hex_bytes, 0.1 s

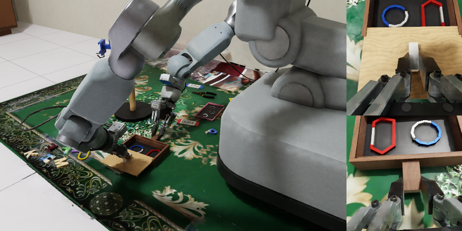R -72 681 1066, -32 77 -55, -87 0 50, 22. L -159 654 916, 33 76 56, 87 0 -50, 12. Camera 696, 0 48 88, 100 1 0

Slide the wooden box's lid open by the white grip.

800800800800800800FFF806801806800800800FFF
